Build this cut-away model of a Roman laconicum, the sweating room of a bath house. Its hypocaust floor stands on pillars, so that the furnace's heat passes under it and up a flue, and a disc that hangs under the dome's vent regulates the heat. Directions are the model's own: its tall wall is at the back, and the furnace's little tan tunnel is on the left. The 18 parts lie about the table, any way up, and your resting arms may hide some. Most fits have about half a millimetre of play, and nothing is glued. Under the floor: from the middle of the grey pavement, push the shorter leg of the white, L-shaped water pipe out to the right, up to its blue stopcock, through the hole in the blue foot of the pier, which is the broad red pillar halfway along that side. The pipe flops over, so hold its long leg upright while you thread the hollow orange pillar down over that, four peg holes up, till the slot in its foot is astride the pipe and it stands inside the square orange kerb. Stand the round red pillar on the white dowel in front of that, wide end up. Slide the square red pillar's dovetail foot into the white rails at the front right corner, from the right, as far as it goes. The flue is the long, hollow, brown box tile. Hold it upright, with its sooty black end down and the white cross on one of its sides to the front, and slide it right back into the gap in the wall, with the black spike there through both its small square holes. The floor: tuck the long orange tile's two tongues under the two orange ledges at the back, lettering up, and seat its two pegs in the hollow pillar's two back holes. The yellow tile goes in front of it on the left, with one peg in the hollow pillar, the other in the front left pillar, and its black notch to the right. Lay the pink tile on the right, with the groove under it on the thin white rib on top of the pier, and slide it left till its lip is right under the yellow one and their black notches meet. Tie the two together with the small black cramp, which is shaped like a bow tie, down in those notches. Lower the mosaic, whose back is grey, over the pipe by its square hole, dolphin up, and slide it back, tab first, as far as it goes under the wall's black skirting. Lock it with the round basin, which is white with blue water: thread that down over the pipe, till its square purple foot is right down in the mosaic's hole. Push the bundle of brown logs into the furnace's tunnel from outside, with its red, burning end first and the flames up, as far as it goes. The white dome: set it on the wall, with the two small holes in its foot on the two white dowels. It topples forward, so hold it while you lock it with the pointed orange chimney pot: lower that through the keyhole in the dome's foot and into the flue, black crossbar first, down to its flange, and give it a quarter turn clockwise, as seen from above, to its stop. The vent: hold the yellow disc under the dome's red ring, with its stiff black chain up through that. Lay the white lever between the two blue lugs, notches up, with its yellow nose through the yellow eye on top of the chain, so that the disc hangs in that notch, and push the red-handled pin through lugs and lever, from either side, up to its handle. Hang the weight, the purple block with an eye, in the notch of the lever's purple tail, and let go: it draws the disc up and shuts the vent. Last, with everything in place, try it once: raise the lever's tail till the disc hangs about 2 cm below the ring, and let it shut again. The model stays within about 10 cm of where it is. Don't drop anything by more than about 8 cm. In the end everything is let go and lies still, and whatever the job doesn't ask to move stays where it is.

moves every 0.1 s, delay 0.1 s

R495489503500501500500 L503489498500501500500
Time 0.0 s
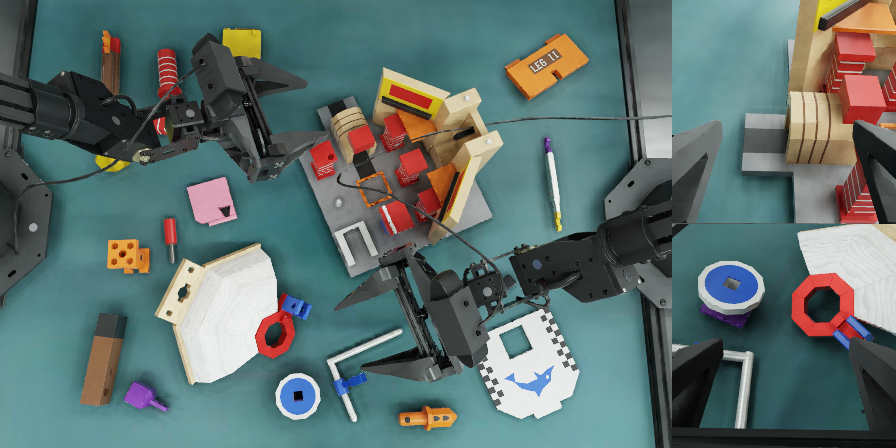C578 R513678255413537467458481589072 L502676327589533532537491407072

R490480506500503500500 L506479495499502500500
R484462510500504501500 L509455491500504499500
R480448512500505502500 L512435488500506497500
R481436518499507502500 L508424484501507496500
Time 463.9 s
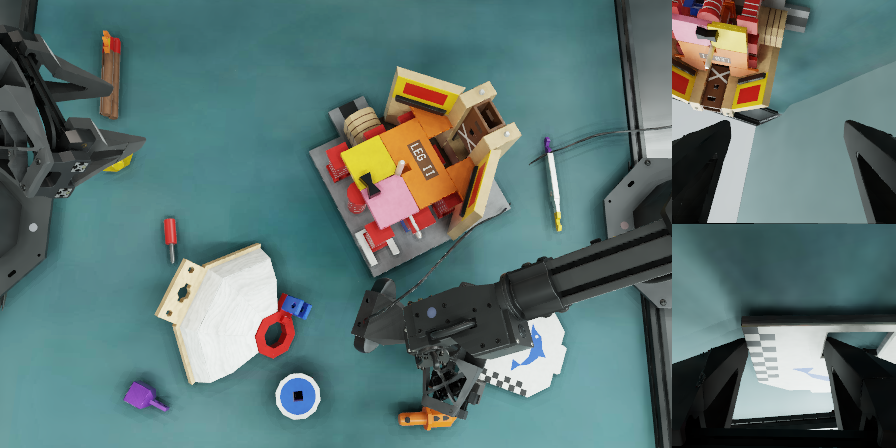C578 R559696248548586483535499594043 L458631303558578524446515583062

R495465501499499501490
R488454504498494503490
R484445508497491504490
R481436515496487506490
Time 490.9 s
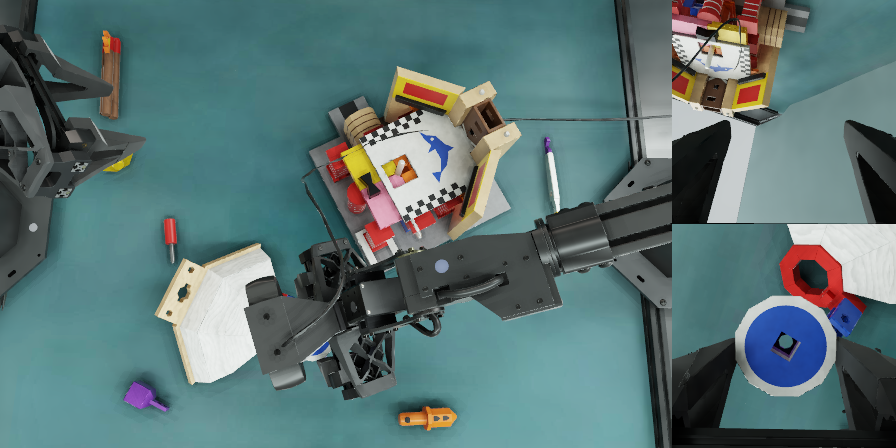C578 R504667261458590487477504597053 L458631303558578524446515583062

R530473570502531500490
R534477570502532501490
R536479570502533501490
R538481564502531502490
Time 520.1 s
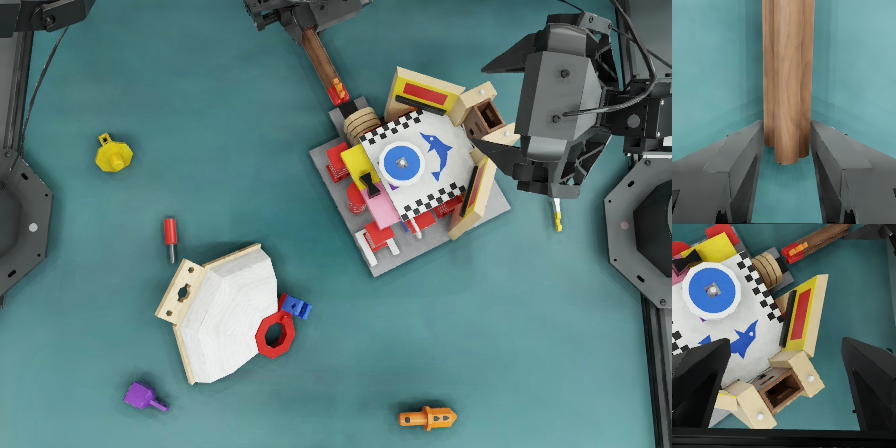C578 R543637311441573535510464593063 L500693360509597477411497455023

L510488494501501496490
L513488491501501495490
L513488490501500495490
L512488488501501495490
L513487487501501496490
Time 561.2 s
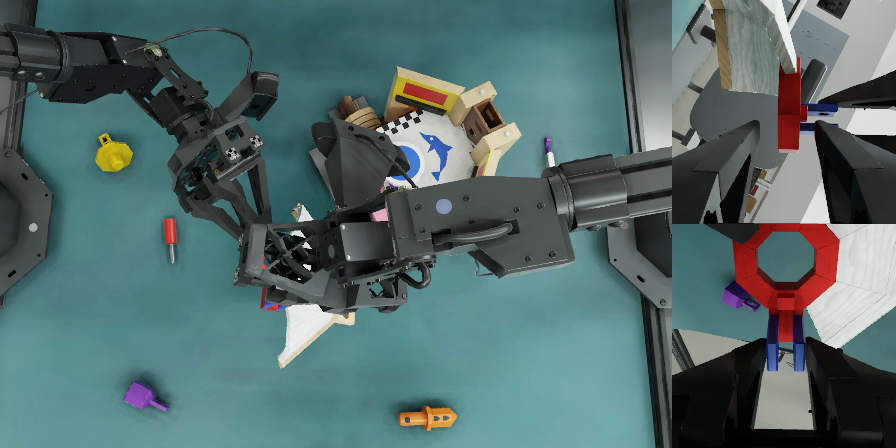C578 R495651266455589489589543486020 L490657280558519421546412512029

R501489499 L504499497
R500489499 L503499498
R500490499 L502500499
R500489499 L502500499
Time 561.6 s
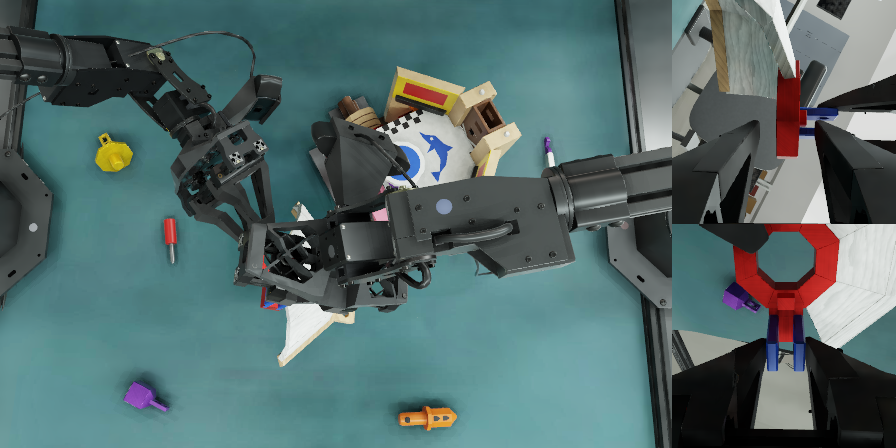C578 R495651266455589489589543486020 L490657279558519421546412512029

R500488499500499503490 L502499500
R500489499
R500491499 L501499499
R500492499 L501499499
R500492499 L501499499
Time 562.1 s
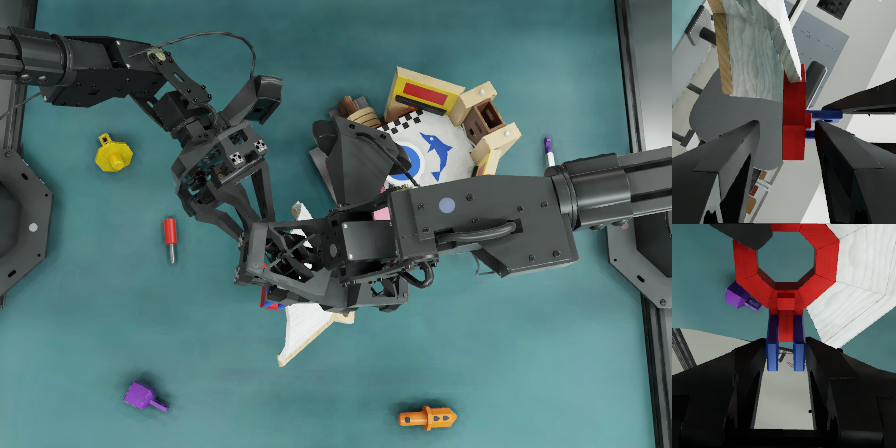C578 R495650266455588489589544486020 L490657279558519421546412512029

R500491498 L501499499
R500492498 L502499500
R500492499
R500492499
R500492499 L501499499
R500492498 L502499500
R500492499
R500494498
R500497499
hold
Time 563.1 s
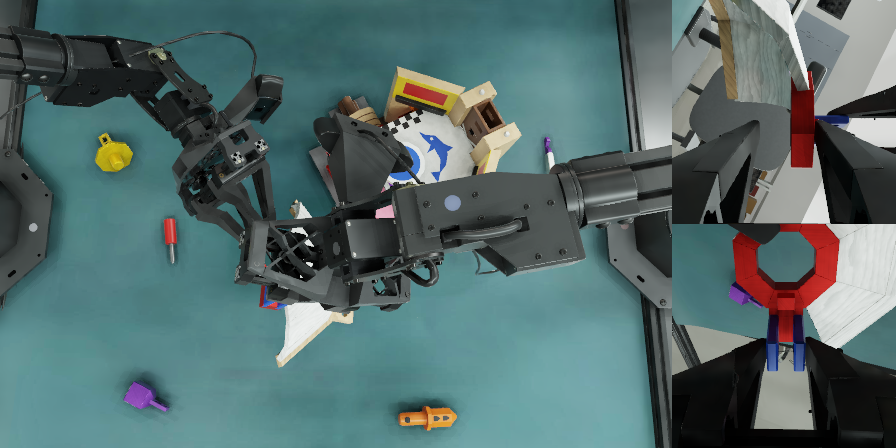C578 R495648266453588489588545487021 L491657279558519421546412512029

hold
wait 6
L499500500500500499471
L500500501500500499471
L499501500500500500484
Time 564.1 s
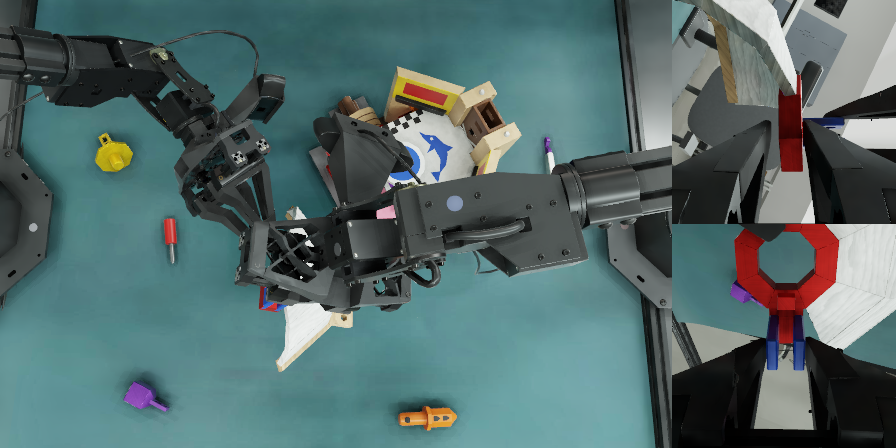C578 R495648266453588489588546487020 L491656279558518421544411512012

L498502499500500501489
L498502500500500501489
L498503500501500501489
L498502499
L498502499
L498502500
L498502499
L498501500
L498501499
L498501499
L498502500
L498502500
L498502499
L499501500
L498502500
L498501500
L498502500
hold
L498502500
L498502500
L499502500
L498502500
L498501499
L499502500
L498502500
L498502500
hold
L499502500
R499500501500500500514 L499502500
R500500500500500500514
R500500500500500500511 L498501500
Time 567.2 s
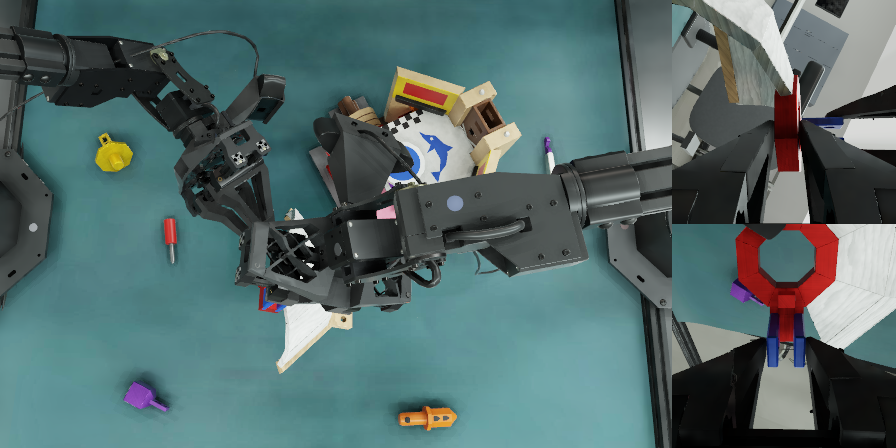C578 R495647266453587489588546487032 L491657279558519421545411511012

hold
R500503501
R500504501
R500504501
R505496503
R509488504
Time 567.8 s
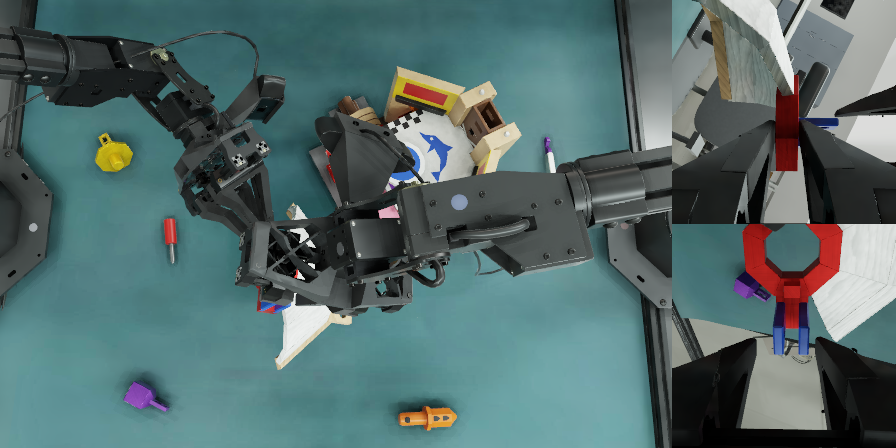C578 R495646265452587488588546487033 L491657279558520421545411511012

R514482504501500498500
R517480504502500497500
R527490496510498494509
R537502487517497491509
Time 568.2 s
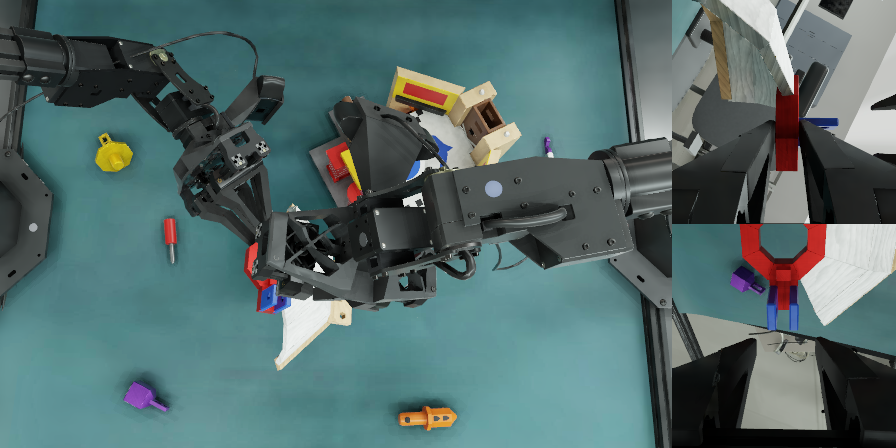C578 R502639267455589492589544489037 L491657279558519421545412511012

R546521479526495490505
R552538478533494489500
R549549481538490493500 L494494491499503499490
R544552485540487498500 L488487481498506498490
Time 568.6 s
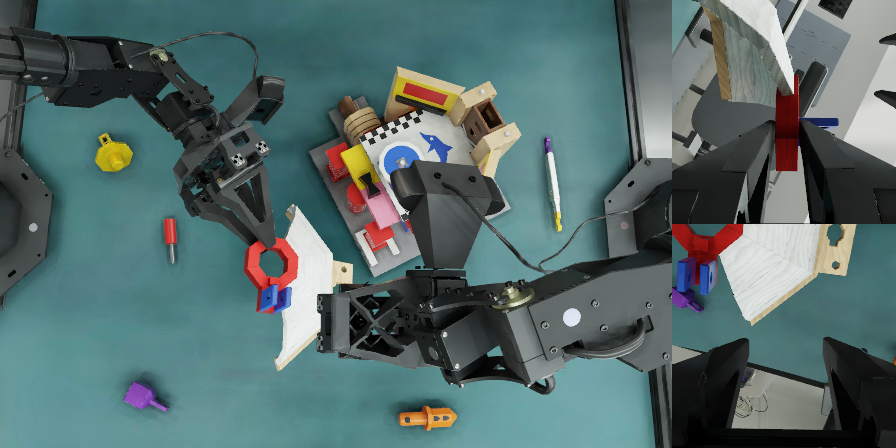C578 R518647257462590519592537511042 L490656279557519420545412512012

R538552486539483502500 L479476465497511495490
R535552486537479505500 L472468451497515492490
R531552484534474506500 L485462445501514483490
R531553483533471507500 L501459445505512474490
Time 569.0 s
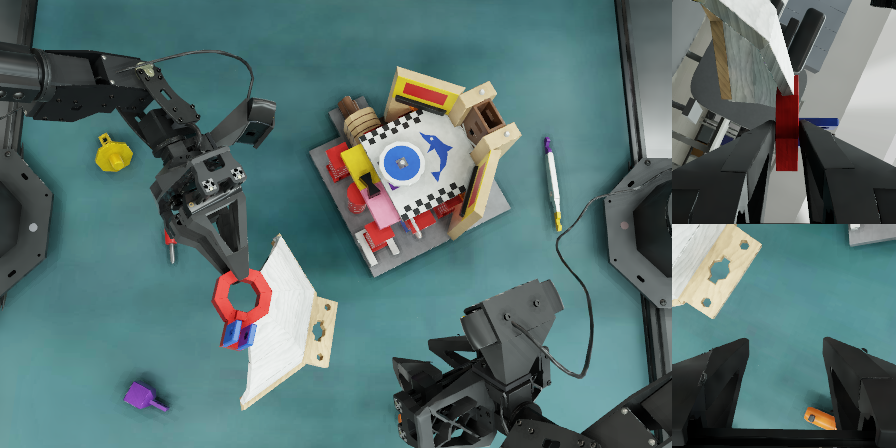C578 R531661250447574542582532547042 L484646265547511413538408508012

R532550481530468507500 L533463465508501469490
R534548480527466506500 L558466484510491468490
R534543481524466505500 L572477512509481474490
R534539483522467505500 L574486529507476481490
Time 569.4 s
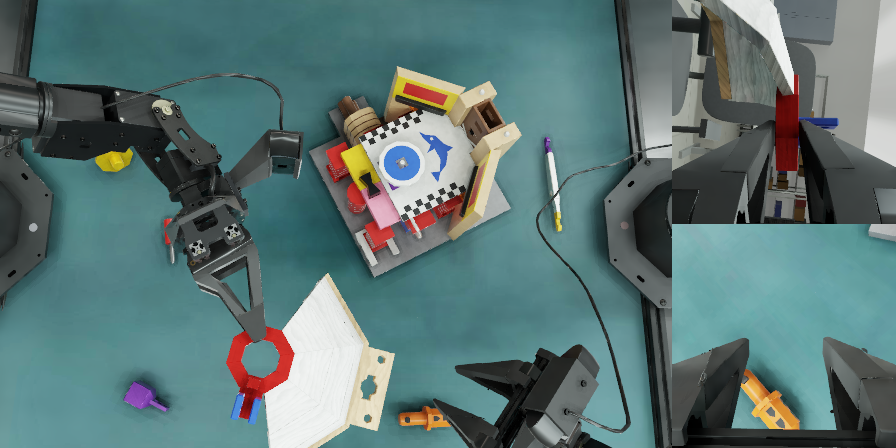C578 R543675241424556533552521583042 L498635256554503416502400497012

R536535485520467505500 L567494546505474488490
R539534485518466504500 L560496557503473493490
R532531488516469504500 L549499569501473497490
R524528491514473504500 L540501576499473500490
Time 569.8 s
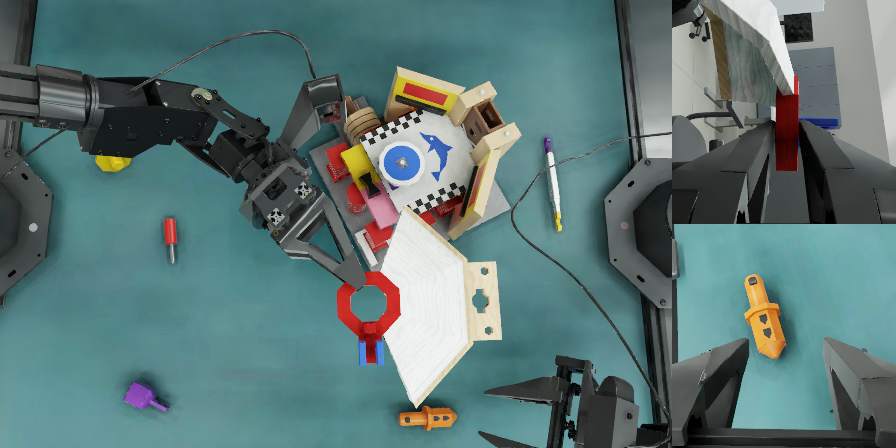C578 R556683232412548507513509599042 L518635273577500436494400493012

R506525500510484503500 L528502576497475501490
R492522505508492501500 L519502573496477502490
R491517509506498500500 L511502562496482502490
R494514513505501500500 L507504551497485502490
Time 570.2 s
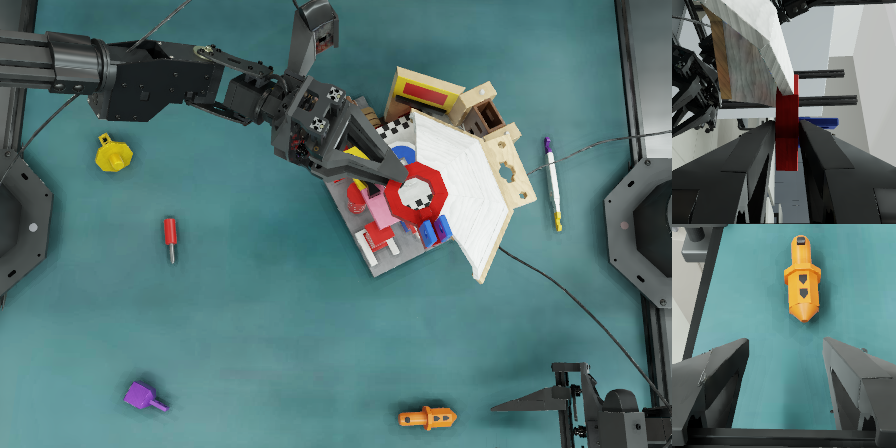C578 R556688229411546496498504600042 L524636298592500460499400497012

R498511511505501500500 L505507534498490501490
R499509510504501501500 L504512522499494500490
R499510510504501500500 L502510511
R500510510505501500500 L501507505
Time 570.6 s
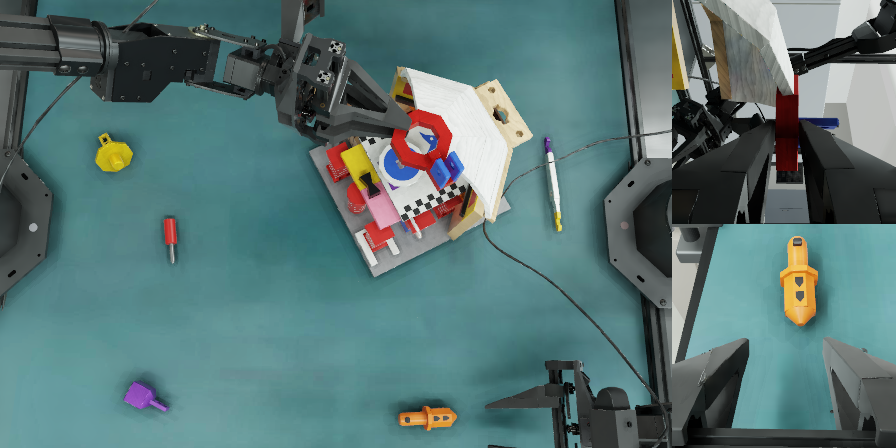C578 R556688229411546496498504600042 L525639306595500469500400501012

R500509511505501500500 L501503503
R499509511505501500500 L501502502
R499509510504501500500 L501501503
R500508509505501500500 L501503503
R499508510505501501500 L501501503
R499509510505501500500 L501502502
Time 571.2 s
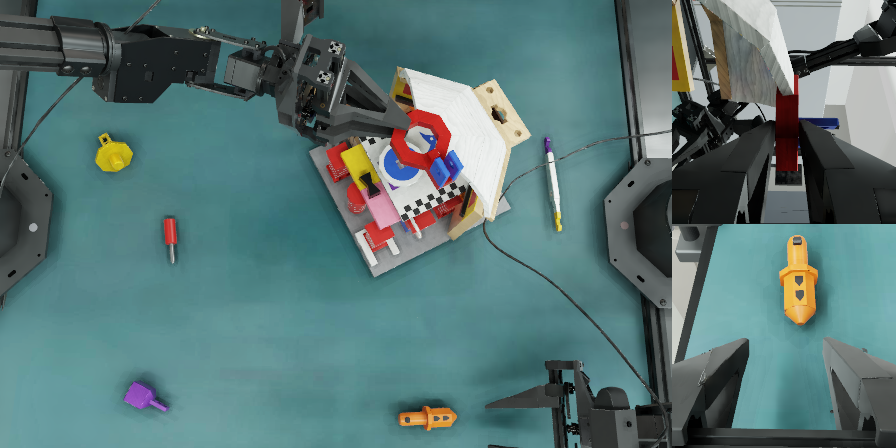C578 R556688230411546496498504600042 L525639307595500469500400501012

R499509510504501500500 L501501503
R499508509504501501500 L501502503
R499509510504501500500 L501501502
R499509510505501500500 L501502503
R499509510505501500500 L501502502
R500509510504501501500 L501501503
R500509510504501501500
R500509510504501500500
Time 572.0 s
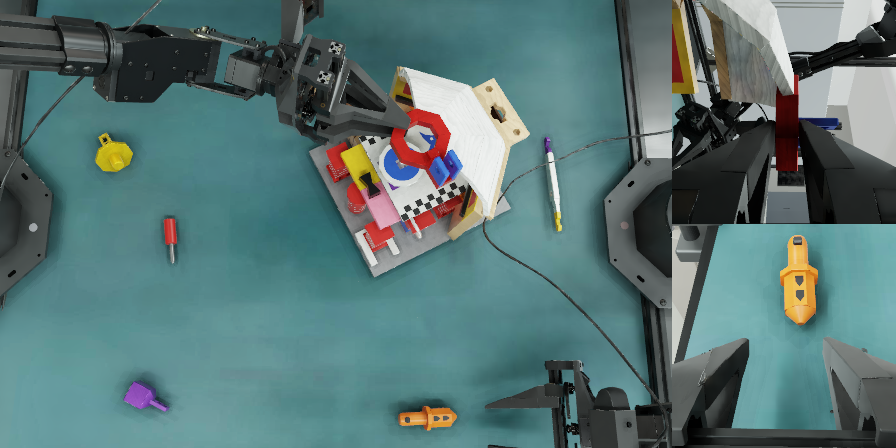C578 R556688229411546496498504600042 L525640307595501469501400500012

R499508510504501500500
R499508510504501500500
R499508510504501500500 L501497500
R499508510504501500500
R500508510505501500500 L501498500
R499508511505501500500 L501498500
R499508510504501501500
R499508510504501501500 L501497500
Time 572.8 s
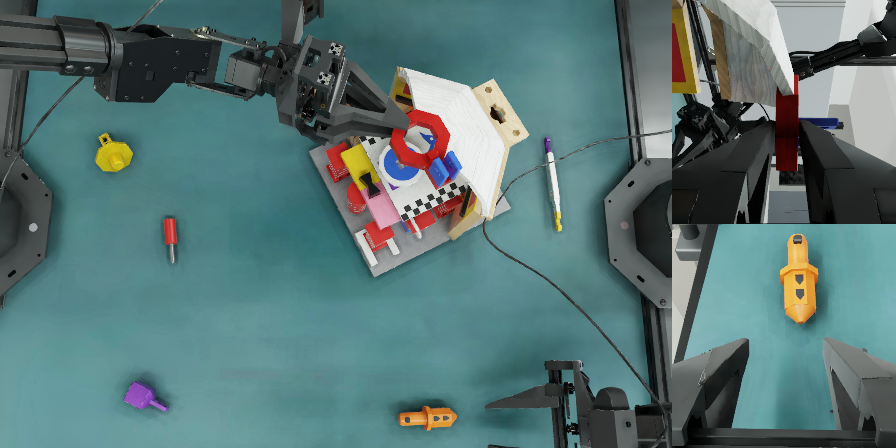C578 R556689229411546496498504600042 L525640307595501469501400500012

R499508511504501501500 L501497500
R499508511505501500500 L501497501
R500508511504501500500 L501498500
R500509510505501500500 L501497500
R491514514506501502500
R484519516507500504500 L501498501
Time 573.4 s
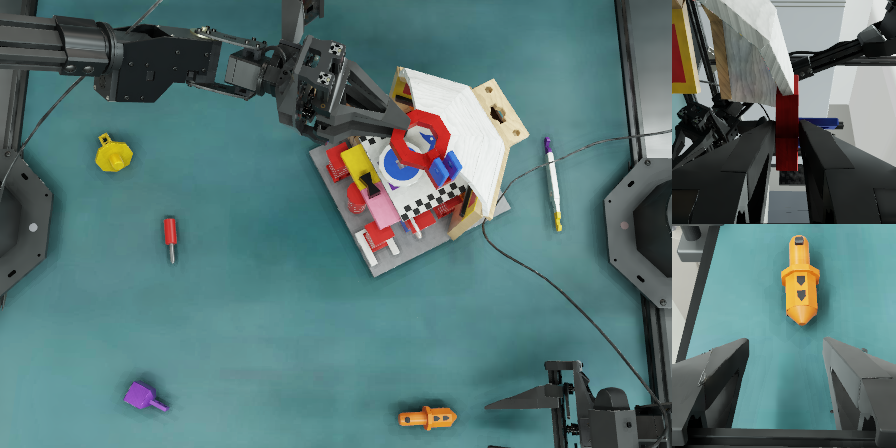C578 R555689229411545495497503600042 L525640307595501469501400500012

R485517516506501503500
R485515514505501503500 L500498501
R486515512504501502500
R486515511505501502500
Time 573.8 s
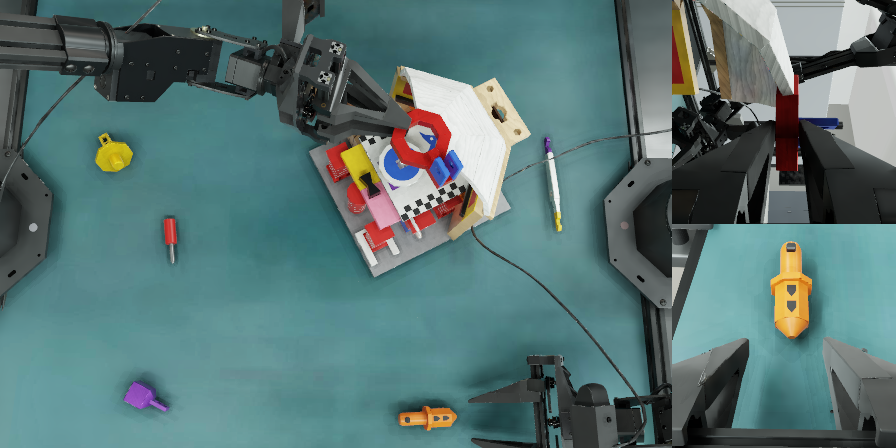C578 R550692231410543496496501600042 L526640307595501469500400499012

R489512511504501502500
R491511509503501501500
R491510508503501501500
R490510507503501501500
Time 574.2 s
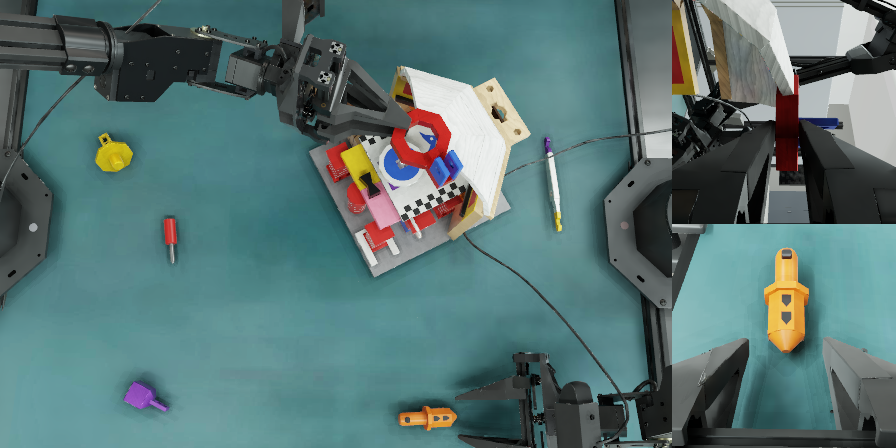C578 R547694231409541496496500600042 L526640307595501469500400499012

R491510508
R492509507
R493510507
R495509507
